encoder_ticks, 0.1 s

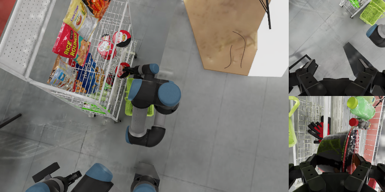R joints -266 121 -113 -98 -42 -182, 334 -497 -430, 74 5 -67, 67 8 74, 74. L joints -205 -117 115 -89 -90 18, 330 246 296, 0 0 -100, -68 -74 0, 85. Camera 61 18 1297, 5 -20 -98, -97 -25 0
-982,3422,764,933,1571,-22,74,-283,721,3362,1037,1024,2251,85

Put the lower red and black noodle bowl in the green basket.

-1110,3471,711,1065,1569,-172,58,-283,721,3362,1037,1024,2251,85
